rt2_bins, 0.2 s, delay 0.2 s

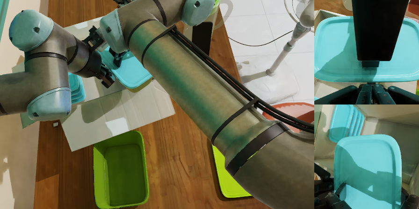R 560 4 262, -21 34 -92, 48 -78 -40, 84. L 522 60 248, 20 -34 -92, -86 -52 1, 0. Camera 119 -26 901, 41 -5 -91, -12 -99 0

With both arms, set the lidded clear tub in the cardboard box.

0 135 132 128 128 129 131 14 134 132 128 127 127 130 255
